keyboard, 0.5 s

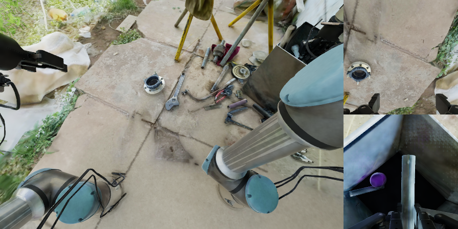R 597 443 477, 2 100 -2, -100 2 6, 22. L -359 328 298, 0 89 45, -100 0 -1, 88. Camera 736, 2 91 41, 100 -2 0

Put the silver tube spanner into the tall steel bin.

R> d11 f66 s1 x22
